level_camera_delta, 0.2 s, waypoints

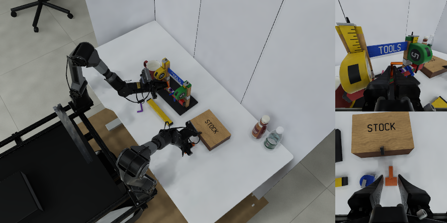R 102 1237 582, 44 86 25, 49 0 -87, 36. L -6 1162 874, 96 15 25, 25 1 -97, 5. Camera 1291, 0 85 52, 100 0 0

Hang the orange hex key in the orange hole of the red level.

R501500500500500500499 L500501501499500499513
